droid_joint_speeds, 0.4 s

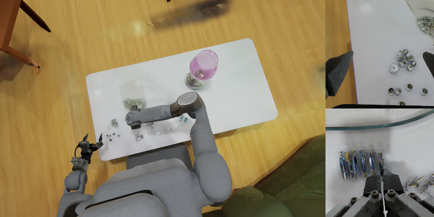R joints -6 79 -79 78 143 -6 61, 316 45 21, 0 0 -100, 1 -100 0, 6. L joints 117 -54 -44 -114 -29 4 10, 294 335 183, 78 -20 -59, -24 -97 2, 88. Camera 193 -97 1232, 15 -3 -99, -23 -97 0

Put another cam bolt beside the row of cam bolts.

[-0.02, 0.03, 0.00, -0.08, -0.01, -0.03, -0.03, 1.00, 0.00, 0.00, 0.00, 0.00, 0.00, 0.00, 0.00, 0.00]
